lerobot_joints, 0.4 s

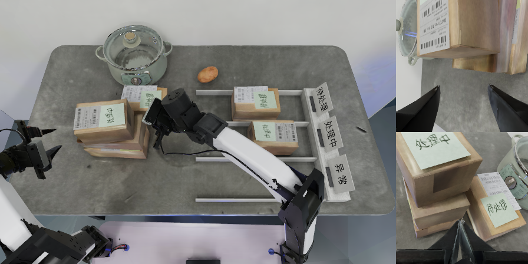R joints 52 111 104 -31 -6 -21, 347 141 236, 39 67 -63, 91 -36 19, 0. L joints 49 72 66 -60 49 130, 277 418 231, 73 -31 -62, -67 -12 -73, 50. Camera -15 0 902, 44 1 -90, 3 -100 0
{"right_j1.pos": 51.5, "right_j2.pos": 111.3, "right_j3.pos": 104.4, "right_j4.pos": -31.0, "right_j5.pos": -6.1, "right_j6.pos": -21.0, "right_grip.pos": 0, "left_j1.pos": 48.8, "left_j2.pos": 71.8, "left_j3.pos": 66.3, "left_j4.pos": -59.9, "left_j5.pos": 49.5, "left_j6.pos": 129.7, "left_grip.pos": 57}

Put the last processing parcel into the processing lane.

{"right_j1.pos": 52.6, "right_j2.pos": 112.3, "right_j3.pos": 105.9, "right_j4.pos": -30.7, "right_j5.pos": -3.8, "right_j6.pos": -20.0, "right_grip.pos": 0, "left_j1.pos": 51.5, "left_j2.pos": 72.7, "left_j3.pos": 65.3, "left_j4.pos": -58.8, "left_j5.pos": 52.6, "left_j6.pos": 134.0, "left_grip.pos": 57}
